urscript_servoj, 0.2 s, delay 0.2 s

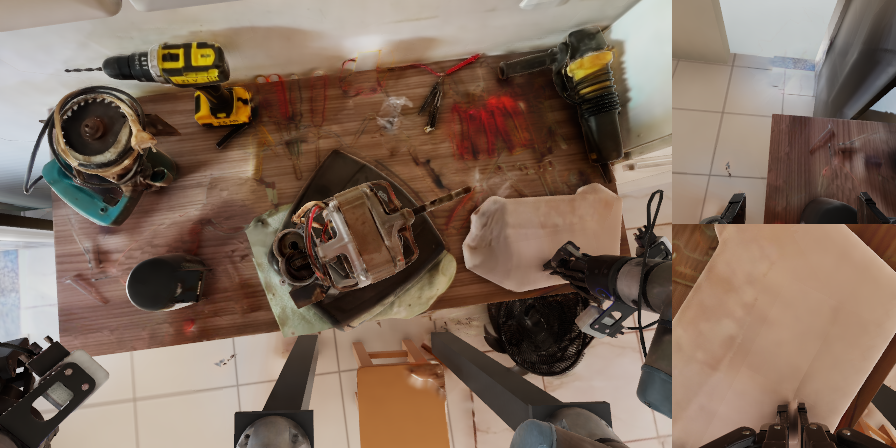R joints 68 -100 145 -140 -83 213, 361 -269 52, 11 9 -99, -80 -58 -14, 9. L joints 84 -130 122 -82 -64 75, 240 530 311, 5 42 -90, 98 14 12, 87. Camera 389 170 745, 10 -1 -99, -3 -100 0
servoj([1.1913, -1.7370, 2.5344, -2.4434, -1.4473, 3.7178]) # right
rq_move(227) # right
servoj([1.4696, -2.2708, 2.1313, -1.4351, -1.1186, 1.3138]) # left
rq_move(2) # left

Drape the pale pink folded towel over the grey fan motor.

servoj([0.7682, -2.0338, 2.7167, -2.3329, -0.8851, 3.2647]) # right
rq_move(255) # right
rq_move(0) # left
